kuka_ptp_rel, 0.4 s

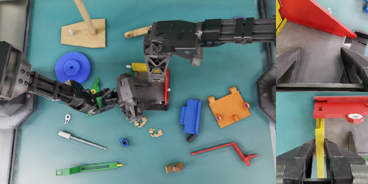R joints -11 26 1 -1 66 170, 97 -30 68, 1 -1 -100, -100 5 -1, 10. L joints -7 31 41 -31 -45 13, 16 -14 17, 26 -84 -47, -96 -29 0, 51. Camera -156 -7 792, 22 4 -97, 0 -100 -5

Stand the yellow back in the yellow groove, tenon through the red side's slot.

R: PTP_REL {A1 -0.32, A2 0.71, A3 0.71, A4 -0.03, A5 -1.43, A6 -0.28}
R: GRIP(0.0)
L: PTP_REL {A1 -0.01, A2 -0.02, A3 -0.05, A4 -0.12, A5 0.10, A6 0.13}
L: GRIP(49.9)
